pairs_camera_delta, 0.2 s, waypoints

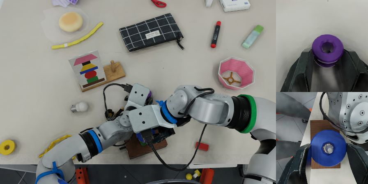R 21 103 567, -48 52 70, -33 -85 41, 50. L 25 12 725, 37 -49 79, 90 39 -19, 34. Camera 671, 0 -44 -90

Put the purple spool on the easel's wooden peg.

R: position x=+1 y=+0 z=+1 rotation rx=+0.7 ry=-0.2 rz=-0.2 grip=-11 | L: position x=-1 y=-12 z=-20 rotation rx=+0.3 ry=-0.3 rz=+0.0 grip=-34
